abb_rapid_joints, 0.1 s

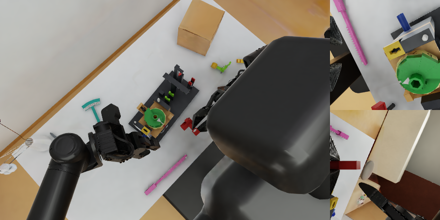R joints 6 -48 51 -84 13 -54 15, 136 -29 226, 4 98 -18, 91 4 41, 12. L joints -49 55 -79 -107 144 59 57, 188 134 219, -35 -26 -90, -27 -89 36, 28. Camera 140 119 1049, 14 -14 -98, -70 -71 0
T_ROB_R: MoveAbsJ [5.9,-48.3,50.8,-83.9,13.2,-54.1,15.3], vmax, fine, tool0;
T_ROB_R: g_MoveTo 12.0;
T_ROB_L: MoveAbsJ [-48.9,55.4,-79.0,-106.6,144.1,58.9,56.8], vmax, fine, tool0;
T_ROB_L: g_MoveTo 28.4;

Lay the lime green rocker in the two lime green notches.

T_ROB_R: MoveAbsJ [2.5,-50.1,55.3,-71.3,-6.7,-63.5,29.8], vmax, fine, tool0;
T_ROB_R: g_MoveTo 0.0;
T_ROB_L: MoveAbsJ [-41.1,59.9,-72.5,-119.4,122.4,56.2,39.2], vmax, fine, tool0;
T_ROB_L: g_MoveTo 28.6;
